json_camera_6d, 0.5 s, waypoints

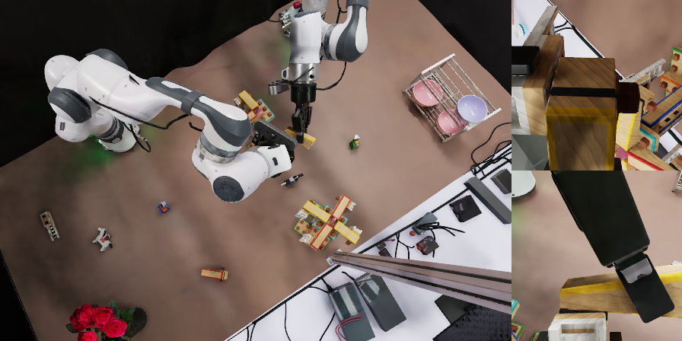R 84 -92 922, 42 -38 82, 82 54 -17, 36. L 145 -105 929, 3 92 40, 42 -37 83, 32. Camera 1329, 0 -23 -97
{"right": {"position": [0.084, -0.092, 0.922], "rotation": [0.378, -0.749, -0.544, 0.823, 0.541, -0.173], "gripper": 0.036}, "left": {"position": [0.145, -0.105, 0.929], "rotation": [-0.906, -0.149, 0.397, 0.423, -0.374, 0.825], "gripper": 0.032}}

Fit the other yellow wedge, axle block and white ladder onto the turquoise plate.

{"right": {"position": [0.085, -0.092, 0.924], "rotation": [0.380, -0.747, -0.546, 0.820, 0.545, -0.175], "gripper": 0.049}, "left": {"position": [0.147, -0.104, 0.930], "rotation": [-0.906, -0.145, 0.398, 0.422, -0.392, 0.818], "gripper": 0.000}}
